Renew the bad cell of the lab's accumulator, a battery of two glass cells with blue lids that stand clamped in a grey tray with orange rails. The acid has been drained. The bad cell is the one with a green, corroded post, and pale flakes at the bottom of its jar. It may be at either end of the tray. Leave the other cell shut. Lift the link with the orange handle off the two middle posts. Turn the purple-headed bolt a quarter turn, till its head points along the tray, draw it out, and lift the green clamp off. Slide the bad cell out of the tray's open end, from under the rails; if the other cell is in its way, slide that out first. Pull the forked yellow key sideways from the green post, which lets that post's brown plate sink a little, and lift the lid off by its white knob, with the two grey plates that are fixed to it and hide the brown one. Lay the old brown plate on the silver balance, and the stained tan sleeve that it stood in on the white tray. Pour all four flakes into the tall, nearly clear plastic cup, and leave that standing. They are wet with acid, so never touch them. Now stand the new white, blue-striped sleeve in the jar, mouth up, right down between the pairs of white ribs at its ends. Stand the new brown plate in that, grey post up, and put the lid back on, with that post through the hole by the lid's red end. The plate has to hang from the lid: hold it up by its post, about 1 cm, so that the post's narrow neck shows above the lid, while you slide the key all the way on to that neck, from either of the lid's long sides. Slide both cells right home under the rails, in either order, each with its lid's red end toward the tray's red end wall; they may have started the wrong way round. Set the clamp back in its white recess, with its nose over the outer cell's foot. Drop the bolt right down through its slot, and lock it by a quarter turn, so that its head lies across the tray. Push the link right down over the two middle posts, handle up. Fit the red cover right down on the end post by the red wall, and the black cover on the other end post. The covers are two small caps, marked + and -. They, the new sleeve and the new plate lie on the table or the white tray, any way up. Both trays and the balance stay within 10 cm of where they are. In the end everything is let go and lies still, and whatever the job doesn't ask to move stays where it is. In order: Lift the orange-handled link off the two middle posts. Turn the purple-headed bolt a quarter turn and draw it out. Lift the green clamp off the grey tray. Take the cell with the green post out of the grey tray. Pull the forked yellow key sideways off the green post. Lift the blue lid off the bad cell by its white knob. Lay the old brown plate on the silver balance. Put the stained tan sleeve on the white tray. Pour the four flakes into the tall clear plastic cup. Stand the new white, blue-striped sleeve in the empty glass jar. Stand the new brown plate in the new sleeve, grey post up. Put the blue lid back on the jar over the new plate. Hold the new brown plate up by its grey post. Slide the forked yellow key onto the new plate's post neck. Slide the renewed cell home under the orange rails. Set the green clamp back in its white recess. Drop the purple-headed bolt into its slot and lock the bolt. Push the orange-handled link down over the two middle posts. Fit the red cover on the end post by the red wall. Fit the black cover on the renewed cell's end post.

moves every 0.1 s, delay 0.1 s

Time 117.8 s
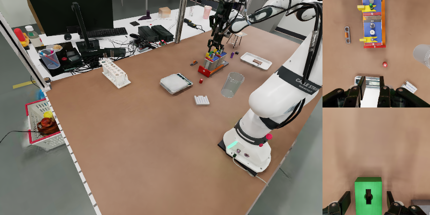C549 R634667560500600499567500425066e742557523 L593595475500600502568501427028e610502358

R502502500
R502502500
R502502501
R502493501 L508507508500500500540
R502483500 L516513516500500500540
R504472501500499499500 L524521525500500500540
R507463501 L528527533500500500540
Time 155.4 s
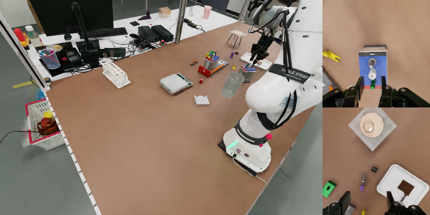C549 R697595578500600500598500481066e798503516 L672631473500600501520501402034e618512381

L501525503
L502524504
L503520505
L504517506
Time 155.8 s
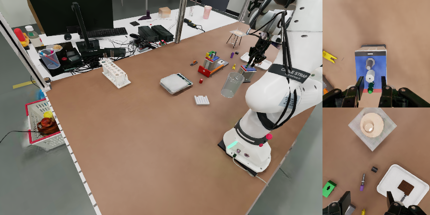C549 R697595578500600500598500481066e798503516 L671637472502600501520500402034e617513382

L504513506
L504509506
L503507506
L503506506
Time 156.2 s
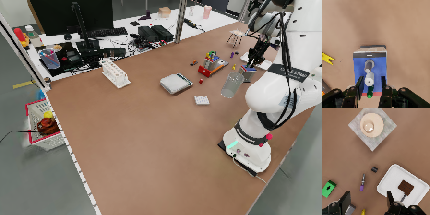C549 R697595578500600500598500481066e798503516 L672639472502600500519500402034e617514384

L503506506501500501466
L503506506501500501466
L503505505501500501469
L502505504501499501478
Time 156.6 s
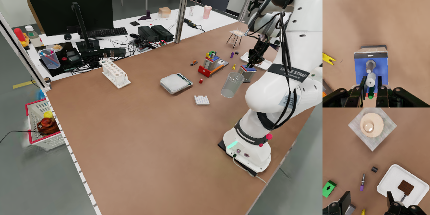C549 R697595578500600500598500481066e798503516 L672639473502600501519501402019e617514384

L503505503500499501484
L503505503500499501484
L503505503500499501484
L503505503
L503505503
L503505503
L503505503
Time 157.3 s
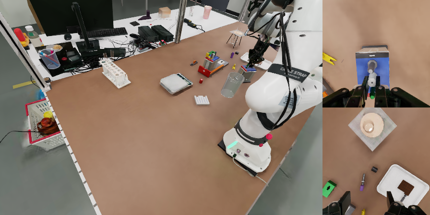C549 R697595578500600500598500481066e798503516 L672639473501600502519501402016e617514384

L503501503
L502497502
L502488502
L502479502
L502465502
L502452501
L502440499
L501434497
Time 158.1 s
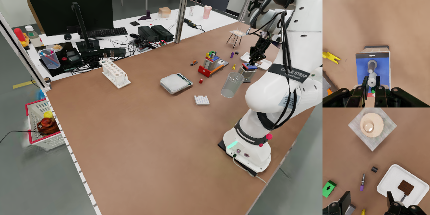C549 R697595578500600500598500481066e798503516 L672632474501600502520502402016e618512381

L502433496
L503435495
L515445494
L526454494
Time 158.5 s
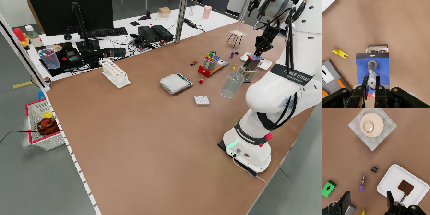C549 R697595578500600500598500481066e798503516 L673617475500600504521504402016e619509375

L538471494497502499490
L547484494497501499490
L549493495497500499490
L548504498497499500490
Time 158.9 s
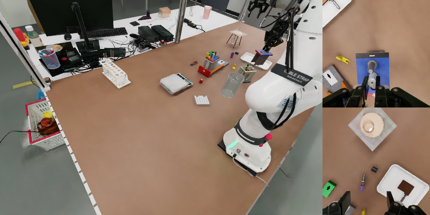C549 R697595578500600500598500481066e798503516 L685609472501600504519504402016e622509374

L545513501
L541517504
L538524505
L535528507
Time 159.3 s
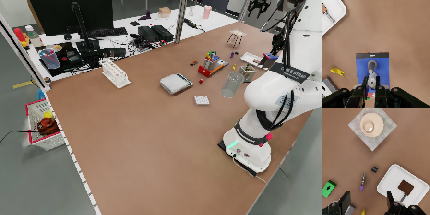C549 R697595578500600500598500481066e798503516 L698614470500600503519503402016e625513380

L533531508
L525522510
L526523510
L527525511
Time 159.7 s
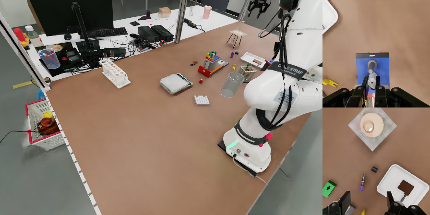C549 R697595578500600500598500481066e798503516 L706624469500600501519501402016e628518387

L529528510
L528531509
L524531509
L519527510
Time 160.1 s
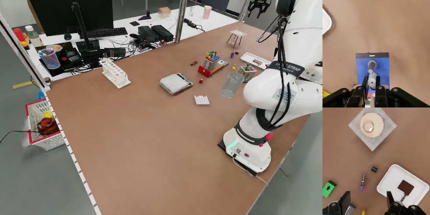C549 R697595578500600500598500481066e798503516 L712633468500600501519501402016e631523391

L513518511
L509513512
L506509511
L505507511
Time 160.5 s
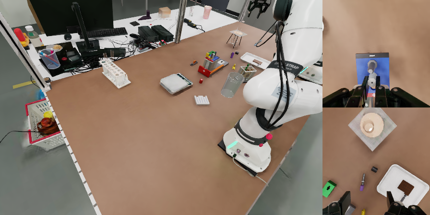C549 R697595578500600500598500481066e798503516 L715642469500600500519500402016e634528395

L505506510
L505505509
L505502509
L504502509
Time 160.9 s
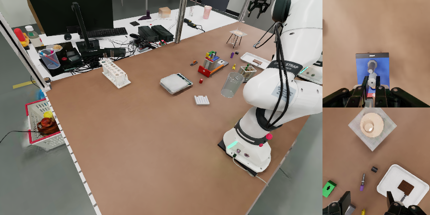C549 R697595578500600500598500481066e798503516 L715644469500600500519500402016e634529396

L504503509
L504505508
L504505508
L503505508
L503505508
L503505508
L503505508
L503505508
L503505507
L502505505
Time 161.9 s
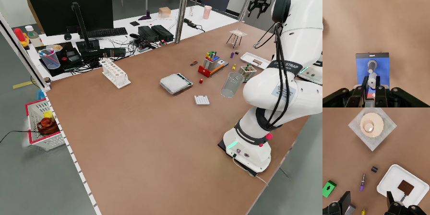C549 R697595578500600500598500481066e798503516 L716645471500600502519502402016e635530397

L501505502
L501505500
L500505499
L500504498
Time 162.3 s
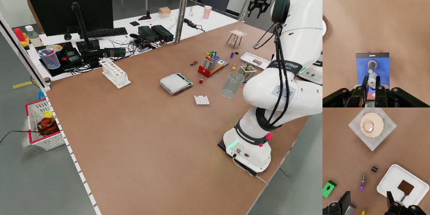C549 R697595578500600500598500481066e798503516 L716645472500600502520502402016e635530397

L500504498
L500504498
L500504498499500500518
L499503498499500500518
L499502499499500500518
L500499499499500500510
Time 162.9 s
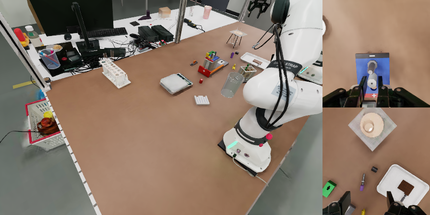C549 R697595578500600500598500481066e798503516 L716646472500600502520502402028e635531398

L500494499
L500492499
L500483498
L500476497
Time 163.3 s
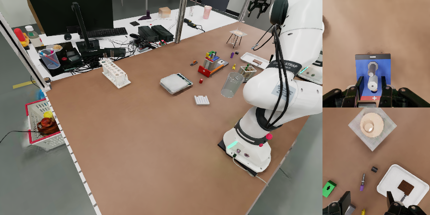C549 R697595578500600500598500481066e798503516 L716647472501600501520501402034e635532398

L497465496501500500500
L494456493
L486445489504498502500
L479438485506497503500
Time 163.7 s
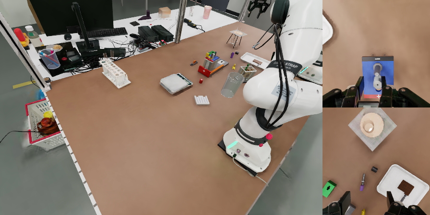C549 R697595578500600500598500481066e798503516 L718640475502600505521505402034e635529396

L468436480509495504500
L459438475512494505500
L456445473513494505500
L457453473513494505500
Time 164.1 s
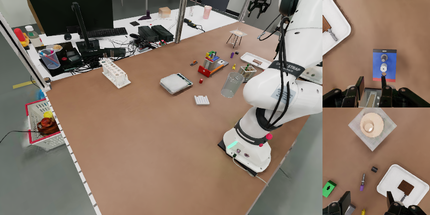C549 R697595578500600500598500481066e798503516 L713623475500599516526516405034e632520387

L464469476510478500500
L472483480507461495500
L479494484504449491500
L484499486503444489500
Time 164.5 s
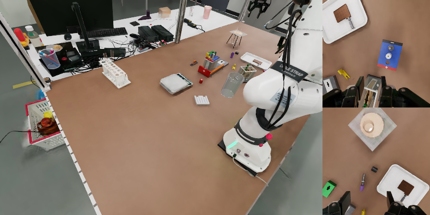C549 R697595578500600500598500481066e798503516 L707616472497597525555522419034e630512377

L489499487502441487500
L492498487502440486500
L493496486502440485500
L494494486502439485500
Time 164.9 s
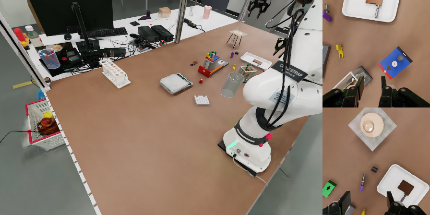C549 R697595578500600500598500481066e798503516 L707617472495597525593514467034e631512376

L481497484506456489500
L469501481509472493500
L455505477512484497500
L445508475515489500500
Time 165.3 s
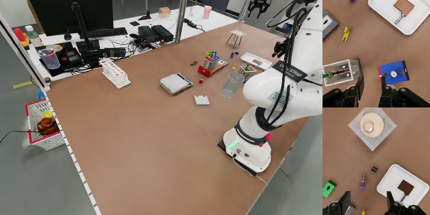C549 R697595578500600500598500481066e798503516 L704619472495595530600504504034e631510373

L443507473515492502500
L442507472515493502500
L442506471516494501500
L441507472516494501500
